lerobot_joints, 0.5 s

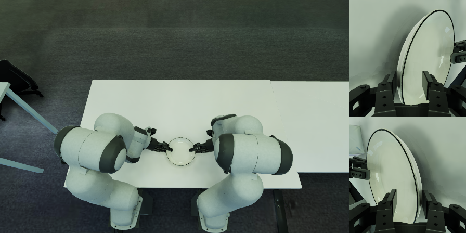R joints 24 1 -31 -163 65 123 -113, 279 -140 53, -9 78 -62, 0 -63 -78, 34. L joints -11 2 -6 -162 -87 130 20, 280 19 51, -9 -78 -62, 0 -63 78, 34. Camera -88 -39 1172, 48 2 -88, 3 -100 0
{"right_j1.pos": 23.6, "right_j2.pos": 1.3, "right_j3.pos": -31.4, "right_j4.pos": -163.1, "right_j5.pos": 65.0, "right_j6.pos": 122.7, "right_j7.pos": -112.9, "right_grip.pos": 40, "left_j1.pos": -11.2, "left_j2.pos": 2.4, "left_j3.pos": -6.3, "left_j4.pos": -161.9, "left_j5.pos": -87.5, "left_j6.pos": 130.1, "left_j7.pos": 20.0, "left_grip.pos": 40}

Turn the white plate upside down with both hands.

{"right_j1.pos": 17.0, "right_j2.pos": 1.2, "right_j3.pos": -36.9, "right_j4.pos": -161.4, "right_j5.pos": 60.8, "right_j6.pos": 105.3, "right_j7.pos": -117.0, "right_grip.pos": 40, "left_j1.pos": -6.0, "left_j2.pos": -1.1, "left_j3.pos": -1.3, "left_j4.pos": -164.4, "left_j5.pos": -85.8, "left_j6.pos": 113.8, "left_j7.pos": 25.0, "left_grip.pos": 40}
